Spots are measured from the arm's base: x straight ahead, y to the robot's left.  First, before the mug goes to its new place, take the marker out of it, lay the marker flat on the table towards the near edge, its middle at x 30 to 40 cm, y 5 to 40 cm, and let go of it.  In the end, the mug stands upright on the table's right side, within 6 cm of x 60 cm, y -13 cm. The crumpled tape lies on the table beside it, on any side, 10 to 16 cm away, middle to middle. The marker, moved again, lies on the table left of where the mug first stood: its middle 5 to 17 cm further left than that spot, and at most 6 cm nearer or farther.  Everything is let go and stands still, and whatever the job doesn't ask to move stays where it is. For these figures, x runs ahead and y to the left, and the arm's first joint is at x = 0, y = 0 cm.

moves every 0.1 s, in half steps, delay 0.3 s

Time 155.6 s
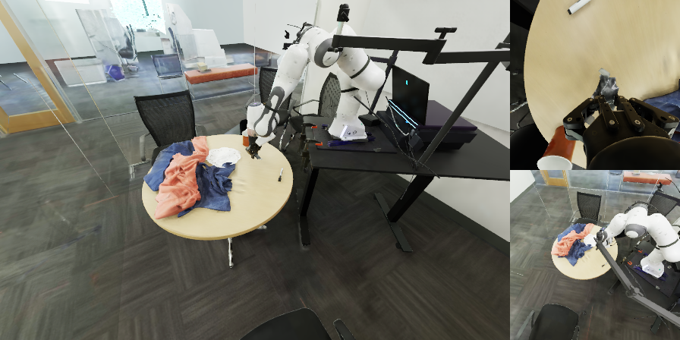C541 R498688499500600500432500426024e565532488

R510498589497420500490
R513498578496418502490
R512510554495438503490
R510522535495458503490
R507530514496474505490
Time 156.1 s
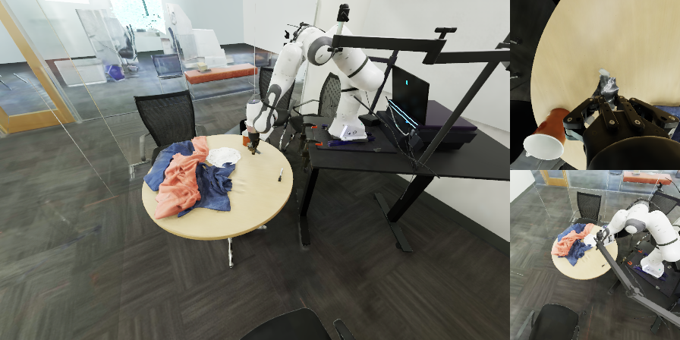C541 R498690515502600501467502406024e562532496

R504536501499484504490
R501532493499488504490
R496528492499492504490
R491520495498492506490
R488516498498494506490
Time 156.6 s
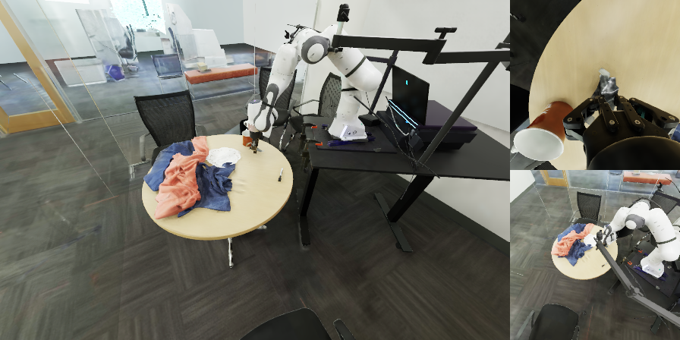C541 R501694520502600500482501402024e559534504

R488510498498494506490
R488506498498494506490
R488502498498494506540
R490502500496494505540
R490500500497494503540
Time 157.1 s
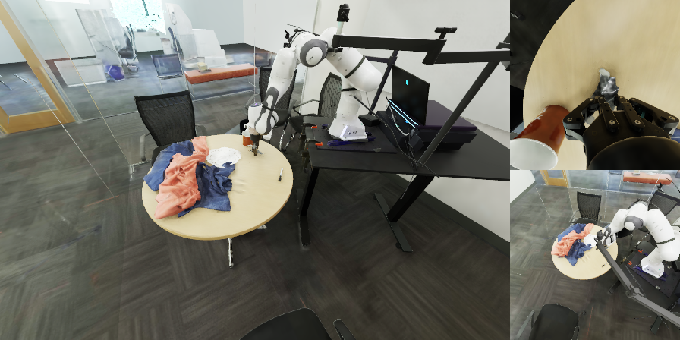C541 R501697519502600501483501402024e558537504

R491500498497494503532
R493500499497496503524
R496502499497498503515
R498502499499498502506
hold
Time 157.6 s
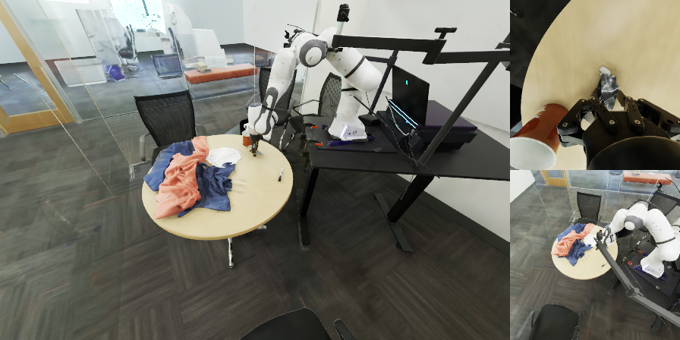C541 R500697519501600500485500401059e558537505

hold
hold
hold
hold
hold
